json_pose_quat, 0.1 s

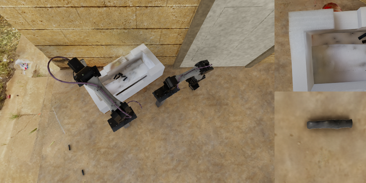R -38 -606 119, 0 -23 -97, -100 -6 1, 88. L 276 251 759, 47 -1 -88, -2 -100 1, 90. Camera -211 201 1585, 27 -17 -95, -54 -84 0
{"right": {"position": [-0.038, -0.606, 0.119], "rotation": [0.081, 0.722, -0.682, 0.080], "gripper": 0.088}, "left": {"position": [0.276, 0.251, 0.759], "rotation": [0.005, 0.970, -0.008, 0.243], "gripper": 0.090}}

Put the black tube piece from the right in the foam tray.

{"right": {"position": [-0.049, -0.610, 0.096], "rotation": [0.087, 0.727, -0.676, 0.088]}}
